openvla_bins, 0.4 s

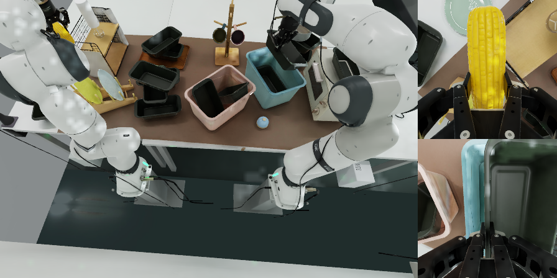R 324 -426 909, -8 43 90, 93 -30 23, 9. L -696 -504 914, -15 30 94, 73 -61 31, 48. Camera 951, 1 -42 -91

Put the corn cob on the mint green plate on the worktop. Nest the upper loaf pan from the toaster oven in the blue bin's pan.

128 128 129 128 128 128 1 83 114 134 128 132 138 21
